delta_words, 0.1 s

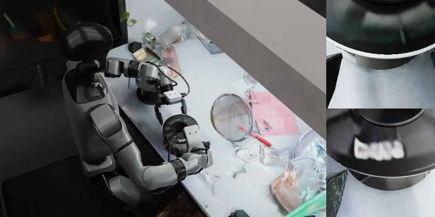R 82 1150 798, -25 64 72, 95 2 32, 82. L 37 1154 914, 21 69 -69, -94 -4 -33, 82. Camera 1199, 0 76 64, 100 0 0

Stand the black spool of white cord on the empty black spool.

R left 4 up 3 away 10 tipaway 2 ccw 1 L right 5 up 10 near 16 tipnear 1 cw 2 tipright 2
